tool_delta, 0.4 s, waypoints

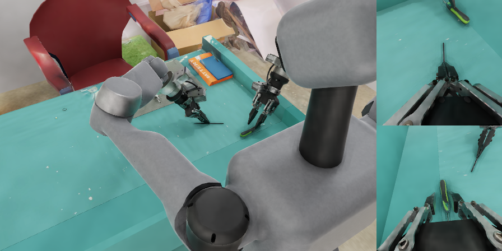R 231 838 830, -45 75 -48, -53 21 82, 35. L 73 870 870, 64 77 -1, -2 0 -100, 2. Camera 877, 0 71 70, 100 0 0

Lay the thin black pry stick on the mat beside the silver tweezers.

R501500500500500500499 L508500491500499500498
